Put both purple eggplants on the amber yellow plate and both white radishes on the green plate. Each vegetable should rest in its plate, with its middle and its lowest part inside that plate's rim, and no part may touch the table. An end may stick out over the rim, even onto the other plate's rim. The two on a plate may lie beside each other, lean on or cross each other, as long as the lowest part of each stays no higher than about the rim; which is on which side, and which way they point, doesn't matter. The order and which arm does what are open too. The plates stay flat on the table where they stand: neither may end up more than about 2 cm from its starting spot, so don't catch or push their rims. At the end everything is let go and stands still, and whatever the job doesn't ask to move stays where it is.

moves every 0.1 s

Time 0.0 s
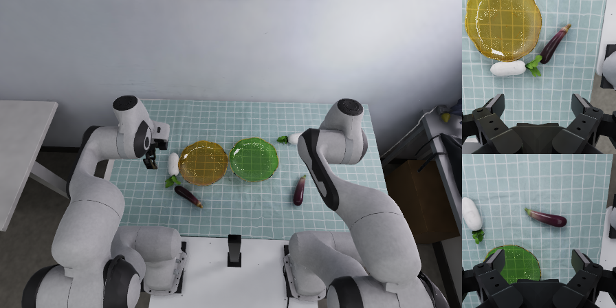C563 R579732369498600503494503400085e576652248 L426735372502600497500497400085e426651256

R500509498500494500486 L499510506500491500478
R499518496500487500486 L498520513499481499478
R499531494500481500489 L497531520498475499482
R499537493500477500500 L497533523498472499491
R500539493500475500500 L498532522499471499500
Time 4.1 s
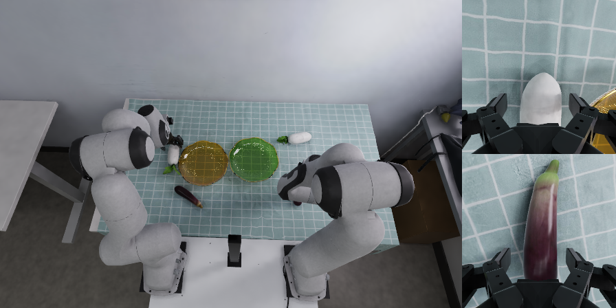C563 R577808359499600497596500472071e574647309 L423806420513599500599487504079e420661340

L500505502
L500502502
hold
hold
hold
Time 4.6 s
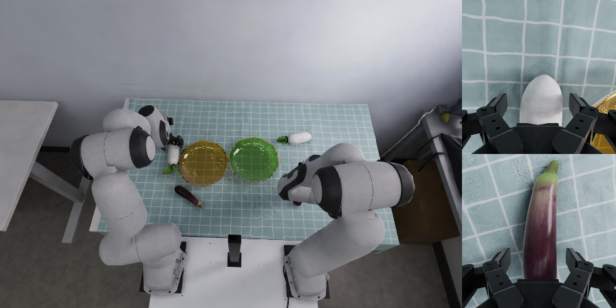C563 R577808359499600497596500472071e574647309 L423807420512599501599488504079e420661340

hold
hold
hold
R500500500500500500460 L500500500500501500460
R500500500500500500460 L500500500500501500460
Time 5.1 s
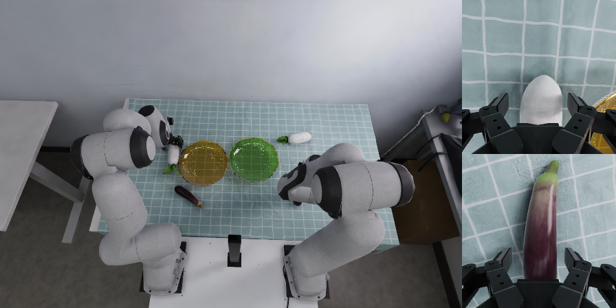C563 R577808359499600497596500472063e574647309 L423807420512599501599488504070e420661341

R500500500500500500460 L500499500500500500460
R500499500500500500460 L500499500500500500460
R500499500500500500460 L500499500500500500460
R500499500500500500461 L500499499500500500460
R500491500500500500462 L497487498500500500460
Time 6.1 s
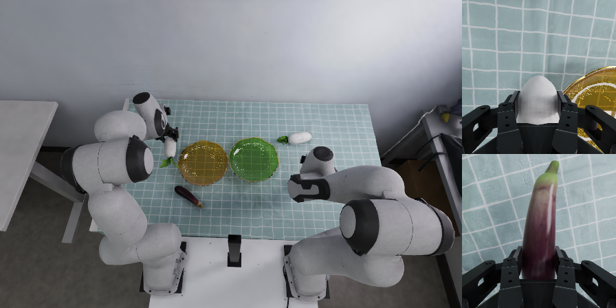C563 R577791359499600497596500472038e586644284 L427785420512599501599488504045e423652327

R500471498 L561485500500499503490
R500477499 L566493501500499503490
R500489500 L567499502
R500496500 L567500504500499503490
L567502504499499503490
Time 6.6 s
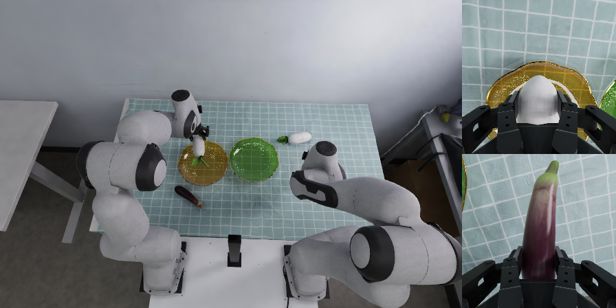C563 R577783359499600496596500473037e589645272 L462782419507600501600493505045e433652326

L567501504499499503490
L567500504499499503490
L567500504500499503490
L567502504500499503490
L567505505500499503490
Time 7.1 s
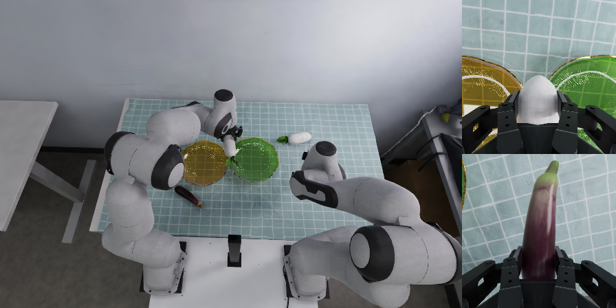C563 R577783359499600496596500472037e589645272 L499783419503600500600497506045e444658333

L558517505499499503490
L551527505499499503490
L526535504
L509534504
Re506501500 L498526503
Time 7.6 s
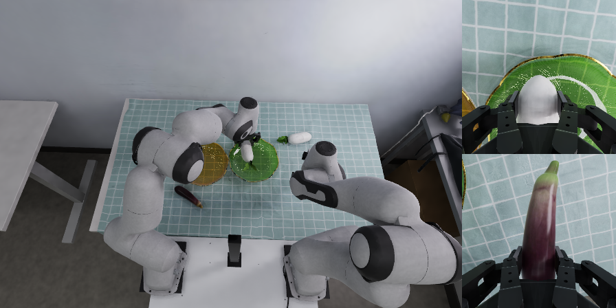C563 R577783359499600496596500472037e589645272 L516797419500600499600500507045e455669342

Re506501500 L499521502
L502515500
L500512501
L500506502
L500502502
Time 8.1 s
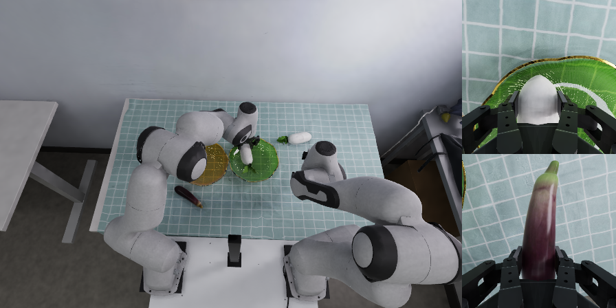C563 R577783359499600496596500472037e590646272 L516804419500600499600500507045e456673345

hold
hold
hold
hold
hold
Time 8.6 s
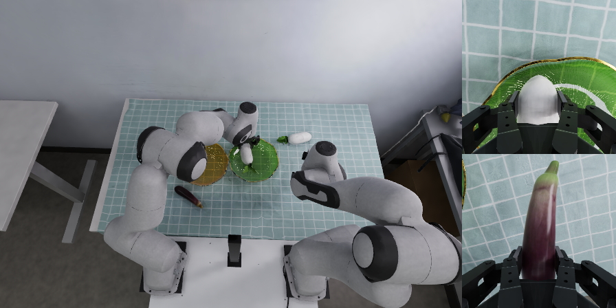C563 R577783359499600496596500472037e590646272 L516804419500600499600500507045e456673345

L500500500500500500522
L500500500500500500522
L500499500500500500522
L500499500500500500515
L500486500500500500507
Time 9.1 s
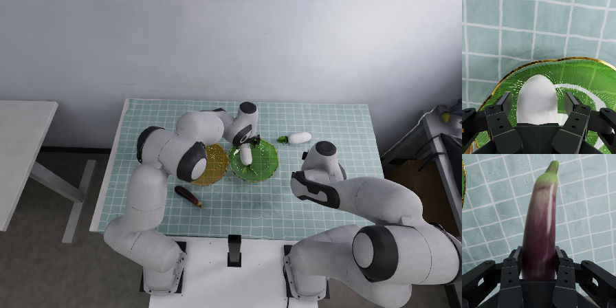C563 R577783359499600496596500472037e590646272 L516803419500600500600500507067e456672344

L500474500
L497457497500498500500
L495452494499497499500
R490500503 L478459482497492498500
R479500506500498500490 L463469473496489497500
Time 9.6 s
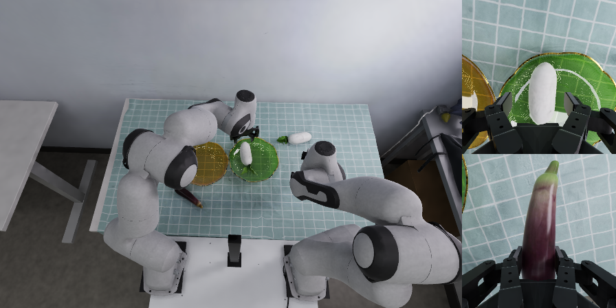C563 R575783359499600496596500473037e590645273 L511783416501600498599500516067e450661334

R459501512500496500490 L448486464496488497500
R448501515500496500490 L447493462497487497500
R438501518500495500490 L448499460496487497500
R437500518500494500490 L447500461497487497500
R436501519500494500490 L446500462497487497500
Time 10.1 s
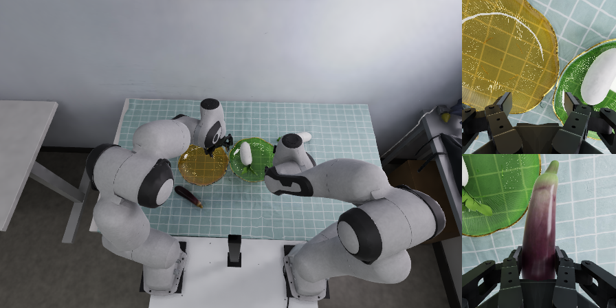C563 R546783368499600497599500483037e582644288 L482780398506599491591498541067e438649316

R435502519499495500490 L446501462497487497500
R435501519499495500490 L447500462497487496500
R436501518499494500490 L447500463497487496500
R436500517500494500490 L446500462497487497500
R435501517499495500490 L447500462496488498500
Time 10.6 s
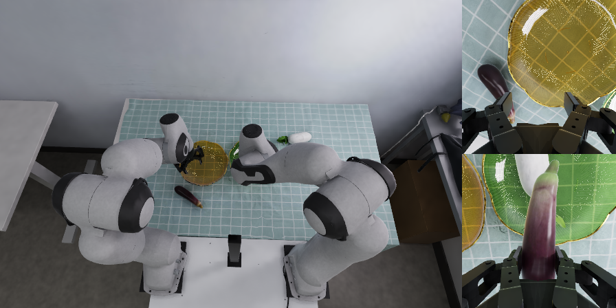C563 R513783378499600497600500494037e564647304 L452781379513598486578498562067e429644298

R435502518499495499490 L448500462497488497500
R435502519499494499490 L447500462497487497500
R435505518499494500490 L448500463497487497500
R436507517499495500490 L452500466497489498500
R446520515499496500490 L465499476498492499500
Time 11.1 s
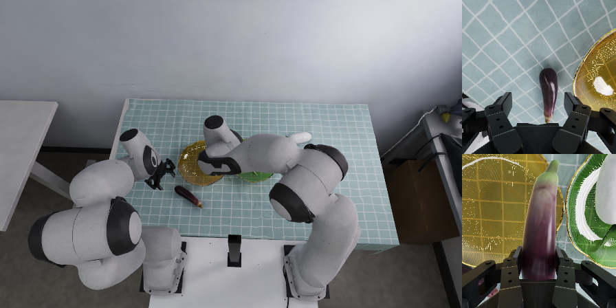C563 R480785388500600497600500505037e546656316 L426781362521597485561499579067e424644282

R456530512499496500490 L475500482498495499500
R477536506 L490500492
R489533503 L496500498
R498525500
R498521500
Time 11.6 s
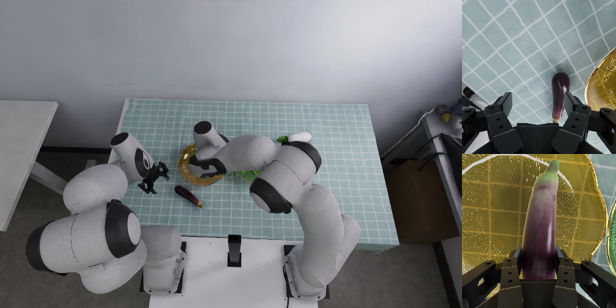C563 R472800391501600497600499507037e536666324 L421781359522596484559500581067e424644280

R498516500
R498513500
R498507499
R498504499
R498501499
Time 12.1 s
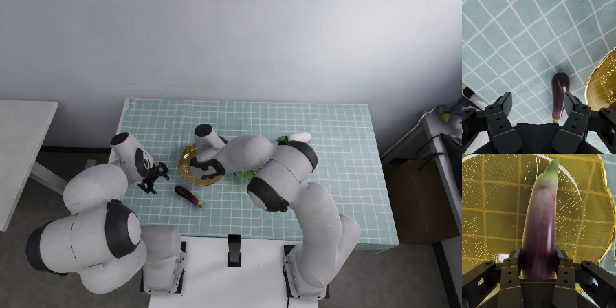C563 R472804391501600497600499507037e534668325 L421781359522596484559500581067e424644280

R498502499
R498502499
R498502499
hold
hold
hold
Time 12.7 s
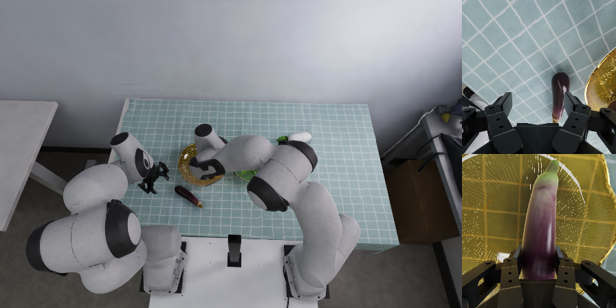C563 R472804391500600496600500507037e534668326 L421781359522596484559500581067e424644280

hold
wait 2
R500499500500500500540
R500499500500500500540
R500499500500500500540
R501499500500500500537
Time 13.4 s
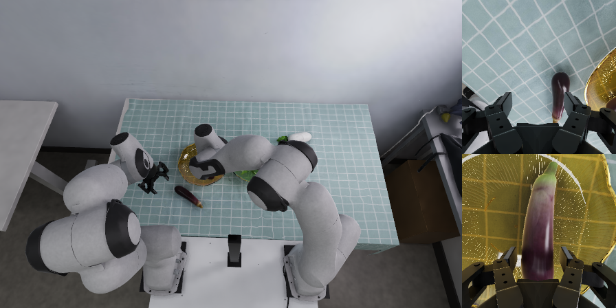C563 R472804391500600496600500507060e535668325 L421781359522596484559500581067e424644280

R501486500500500500528
R501474500500500500519
R504457500500503499510
R508451501500506499500
R526458509500512499500 L512503499
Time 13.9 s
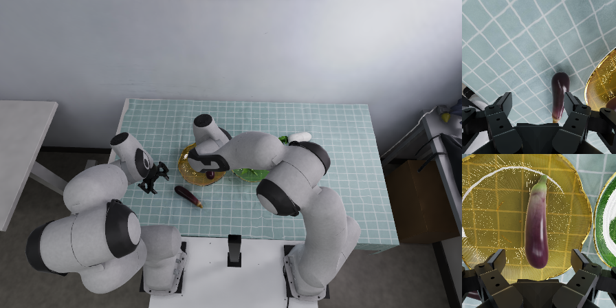C563 R474786392500600496600500500083e541661320 L422781359522596484559500581067e424644280

R543467516500517499500 L524506499
R558484523501519499500 L540512498
R560492524501520499500 L546514499
R559499523501520500500 L537515499
R559500524501520500500 L525514500
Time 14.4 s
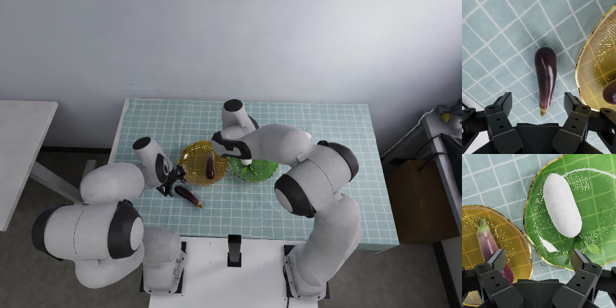C563 R504779404500600497593499464083e553654318 L440787358522596484559500581067e425644284

R560500524501520500500 L509508500
R559499524500520499500 L504502500
R559500525500520500500
R559500525501520500500
R559500524501520499500
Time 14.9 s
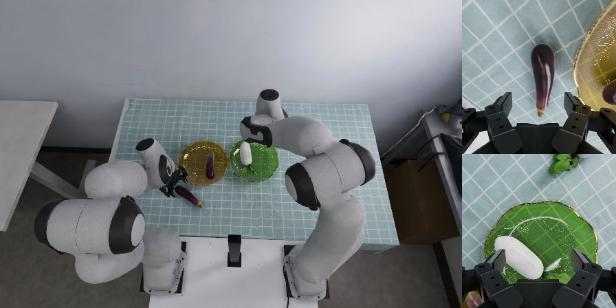C563 R536779416499600498573500432083e560653320 L441788358522596484559500581067e426643286

R558500524501520499500
R558501526500520500500
R559501527500520500500
R559502526500519499500
R557503526500519499500
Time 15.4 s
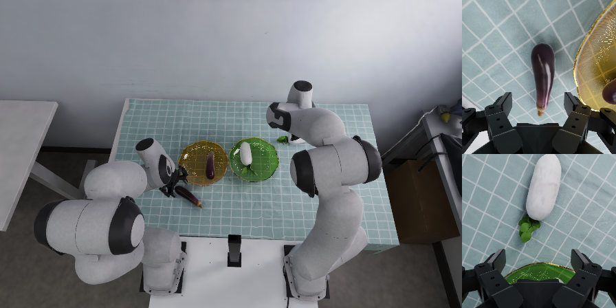C563 R569780428500600500543500409083e565656327 L441788358522596484559500581067e426643286

R553510524500519500500
R550516523500518500500e509516526
R530521515500513499500e506515522
R514521509500509499500
R500512503500504500500
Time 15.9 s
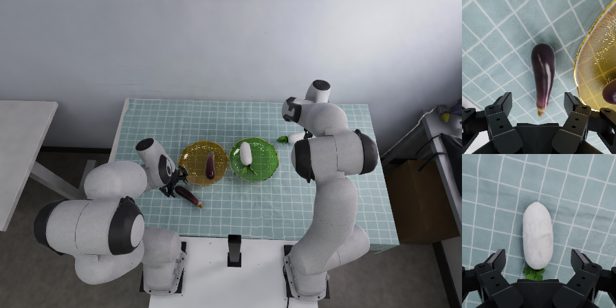C563 R587788435500600500519500402083e568662337 L441788358522596484559500581067e425643286

R499503502
R501497501
hold
hold
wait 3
R500509499500499499500 L501510498501500501500
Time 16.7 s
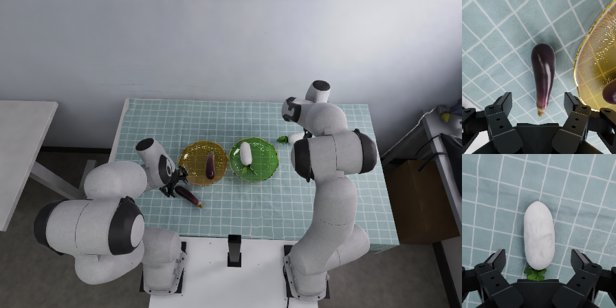C563 R586789435500600500519500402083e568663338 L441788358522596484559500581067e426643287

R499519499500497499500 L502520496
R499527500501497500500 L503529495501499501500
R499527501 L504530497501500501500
R501522501 L505526499
R500520502 L506523498
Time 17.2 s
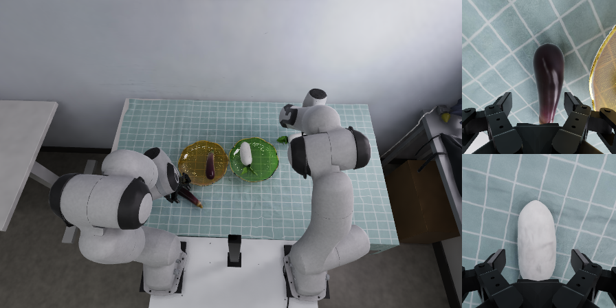C563 R586801434500600500522500402083e567667342 L443801355520597485559500581067e428644301

R499517502 L505518500
R500514502 L504515500
R501510502 L503512500
R500508502 L502511500
R499505502 L501506501
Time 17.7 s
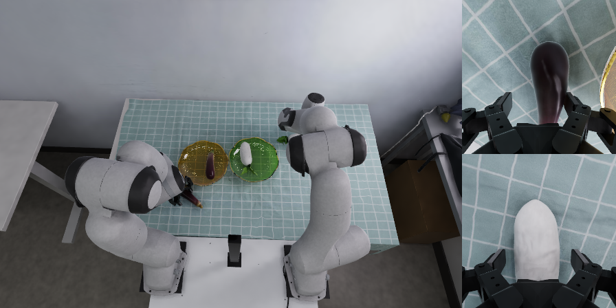C563 R586807434500600500522500402083e567671345 L444807354520597485559500581067e432646311

R499502502 L500503501
R500500502 L500500501
hold
hold
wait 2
R500500501500499500460 L500500501500500500460
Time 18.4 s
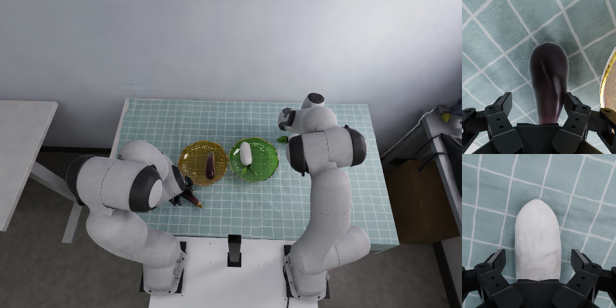C563 R586807435500600500522500402082e567671346 L445808354520597485559500581065e432647312

R500500501500499500460 L500500500500500500460
R500499500500500500460 L500500500500500500460
R500499500500500500460 L500499500500500500460
R500499500500500499460 L500499500500500500460
R500499500499500499460 L500499500500500500463
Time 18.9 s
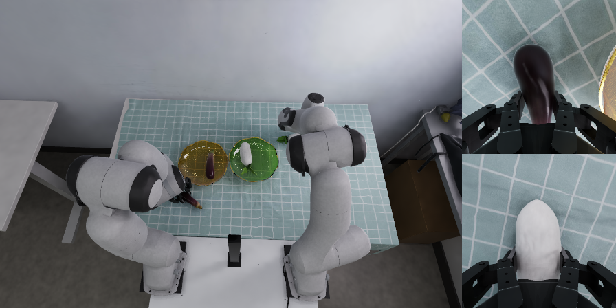C563 R586807435500600500522500402047e567670345 L444808354520597485559500581034e432646310

R500489499499500500460 L500491500500500500465
R500479500500500500460 L500483500500500500466
R500459499500496500460 L500468499500500500467
R499449497500492499490 L499460498500500500467
R488447489500482500490 L501458507500508500490
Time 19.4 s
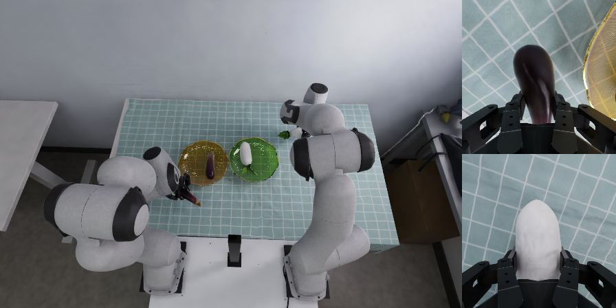C563 R585789435500600500532500405047e568663337 L445794355520597486561499579032e427643295

R479452483499474500490 L502462515499516500490
R463469472499471500490 L507474534498520501490
R456480469500471499490 L509481547499522500490
R451494464500471499490 L511492554499524500490
R452499466501471500490 L510498554499524500490
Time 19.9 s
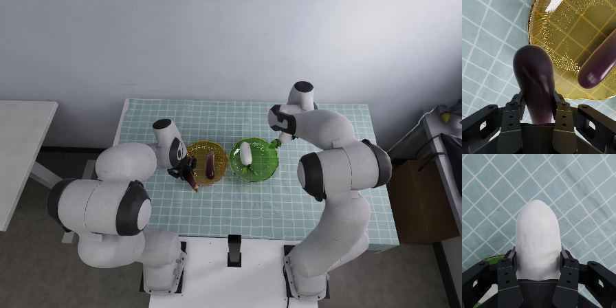C563 R563777421500600499577499436047e568652321 L449783375512597479587499549032e429644300

R453502467501470501490 L511502555499524500490
R454504467501470500490 L511503555499524500490
R457514469500472500490 L510512551499523501490
R460523473500473500490 L509519547499522501490
R478536485500479500490 L506527530499513500490
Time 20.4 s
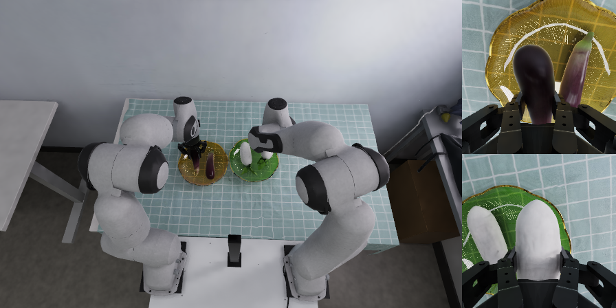C563 R540784406500600499599499484047e565651317 L455789400502597475600500510032e434652325

R490542494501485500490 L503529518500504500490
R500538501501492500490 L500526505
R500531501 L500523502
R499521501 L500518501
R499518501 L500514501
